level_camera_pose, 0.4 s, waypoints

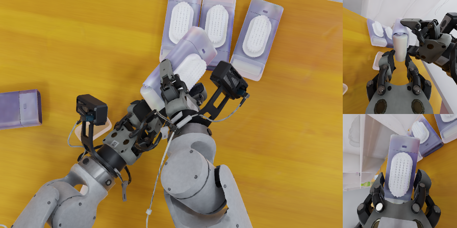R 13 848 284, -11 45 88, 56 76 -32, 83. L -28 868 218, 65 11 75, 63 -63 -45, 26. Camera 996, 0 97 24, 100 0 0
R503712321489545588556576468083 L493717304565511575563437455026

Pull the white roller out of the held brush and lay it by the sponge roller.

R504712321490545589557576468044 L492717303569520569563437455000
